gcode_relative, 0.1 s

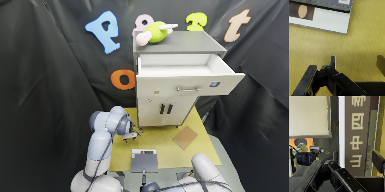R 126 48 54, 100 -6 -4, -4 1 -100, 64. L 396 183 122, -34 -5 -94, -15 99 0, 74. Camera -55 67 1309, 68 -4 -73, -6 -100 1

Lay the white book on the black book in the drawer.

T1 G91 G1 X2.0 Y0.0 Z-0.1 A0.0 B0.0 C0.0 S64.2
T2 G91 G1 X1.3 Y3.2 Z0.4 A0.0 B0.3 C0.4 S73.7
